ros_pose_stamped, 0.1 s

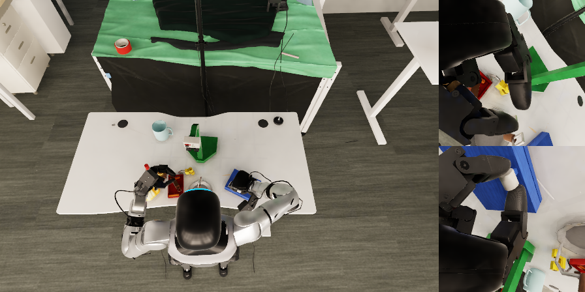R 241 -157 52, 10 -4 -99, 37 93 0, 18, tips 4 71 129, 2 96 125, -44 44 62. L 254 125 199, 0 -90 -43, -100 0 0, 12, tips 18 -72 127, 17 -87 130, -33 -36 59. Camera -162 -46 1157, 50 -2 -86, -5 -100 0
right_pose: {position: {x: 0.2409, y: -0.1569, z: 0.0518}, orientation: {x: 0.187, y: 0.981, z: -0.010, w: 0.054}}
right_gripper: {position: 0.0175}
right_thumb: {thumb_x: 0.0039, thumb_y: 0.0712, thumb_z: 0.1292}
right_index: {index_x: 0.0023, index_y: 0.0963, index_z: 0.1248}
right_middle: {middle_x: -0.0435, middle_y: 0.0443, middle_z: 0.0620}
left_pose: {position: {x: 0.2544, y: 0.1249, z: 0.1987}, orientation: {x: 0.599, y: -0.596, z: 0.378, w: 0.379}}
left_gripper: {position: 0.0121}
left_thumb: {thumb_x: 0.0177, thumb_y: -0.0720, thumb_z: 0.1272}
left_index: {index_x: 0.0173, index_y: -0.0868, index_z: 0.1297}
left_middle: {middle_x: -0.0328, middle_y: -0.0364, middle_z: 0.0590}

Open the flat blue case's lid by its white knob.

right_pose: {position: {x: 0.2361, y: -0.1667, z: 0.0507}, orientation: {x: 0.131, y: 0.989, z: -0.010, w: 0.063}}
right_gripper: {position: 0.0000}
right_thumb: {thumb_x: 0.0039, thumb_y: 0.0714, thumb_z: 0.1291}
left_pose: {position: {x: 0.2543, y: 0.1250, z: 0.1998}, orientation: {x: 0.598, y: -0.596, z: 0.378, w: 0.379}}
left_gripper: {position: 0.0191}
left_thumb: {thumb_x: 0.0178, thumb_y: -0.0723, thumb_z: 0.1271}
left_index: {index_x: 0.0174, index_y: -0.0863, index_z: 0.1295}
